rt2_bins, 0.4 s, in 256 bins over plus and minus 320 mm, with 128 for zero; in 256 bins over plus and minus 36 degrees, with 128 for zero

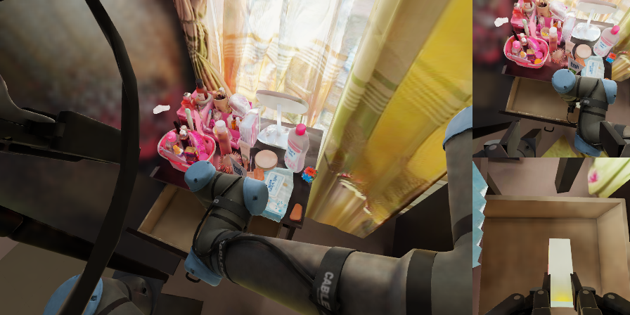R 247 102 -17, -16 -28 -95, -97 20 11, 25. L 174 211 512, 42 -1 -91, -2 -100 0, 88. Camera 57 11 696, 56 18 -81, 18 -98 -10

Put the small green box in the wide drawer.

0 125 120 111 56 131 131 254 128 128 128 128 128 128 0
